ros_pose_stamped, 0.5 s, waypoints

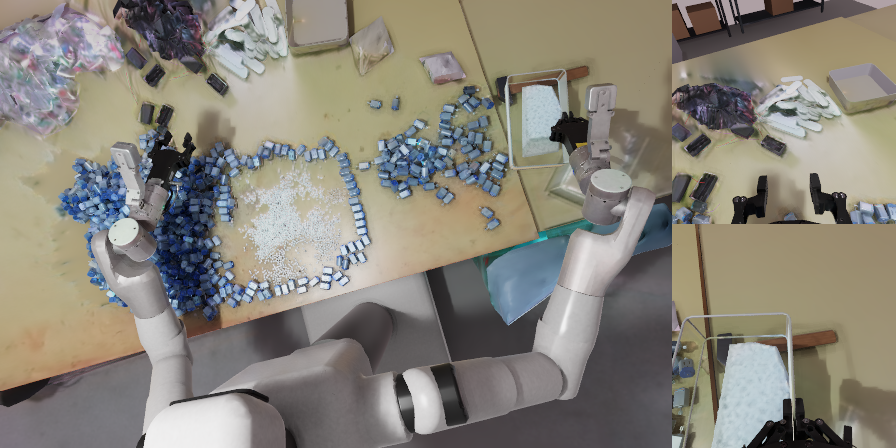R 386 -645 111, 72 -18 -67, -25 -97 0, 2. L 599 169 227, 83 -34 -44, -40 -91 -5, 41. Camera 221 -302 1116, 10 19 -98, -28 -94 -21
right_pose: {position: {x: 0.3855, y: -0.6449, z: 0.1114}, orientation: {x: 0.908, y: -0.114, z: 0.401, w: 0.048}}
right_gripper: {position: 0.0024}
left_pose: {position: {x: 0.5986, y: 0.1693, z: 0.2272}, orientation: {x: 0.829, y: -0.189, z: 0.520, w: 0.086}}
left_gripper: {position: 0.0407}

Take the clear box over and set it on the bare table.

right_pose: {position: {x: 0.5127, y: -0.4925, z: 0.1398}, orientation: {x: 0.914, y: 0.032, z: 0.405, w: -0.016}}
right_gripper: {position: 0.0000}
left_pose: {position: {x: 0.6027, y: 0.0983, z: 0.1802}, orientation: {x: 0.844, y: -0.344, z: 0.383, w: 0.152}}
left_gripper: {position: 0.0399}
